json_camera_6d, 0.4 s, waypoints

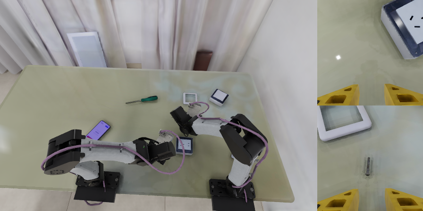R 185 63 967, 33 -22 92, 91 32 -25, 25. L 19 210 834, 32 6 94, 84 44 -32, 23. Camera 895, 0 -54 -84
{"right": {"position": [0.185, 0.063, 0.967], "rotation": [0.241, -0.920, -0.310, 0.913, 0.323, -0.249], "gripper": 0.025}, "left": {"position": [0.019, 0.210, 0.834], "rotation": [0.438, -0.894, -0.092, 0.839, 0.443, -0.315], "gripper": 0.023}}

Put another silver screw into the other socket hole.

{"right": {"position": [0.186, 0.051, 0.980], "rotation": [0.272, -0.893, -0.358, 0.892, 0.373, -0.255], "gripper": 0.024}, "left": {"position": [0.060, 0.195, 0.835], "rotation": [0.403, -0.836, -0.372, 0.742, 0.536, -0.402], "gripper": 0.024}}
